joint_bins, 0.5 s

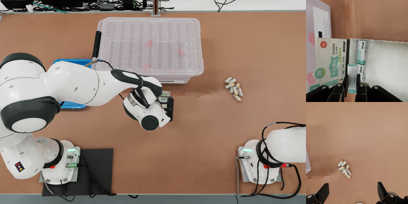R joints -6 -1 -3 -82 1 79 0, 518 -595 529, -4 0 -100, -13 -99 0, 89. L joints -54 24 -16 -126 79 143 -41, 288 11 64, 57 -8 -81, -82 4 -58, 18. Camera -82 21 1040, 35 1 -94, 0 -100 -1

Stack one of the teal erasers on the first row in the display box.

128 128 128 128 128 128 128 255 128 129 129 128 133 129 126 0
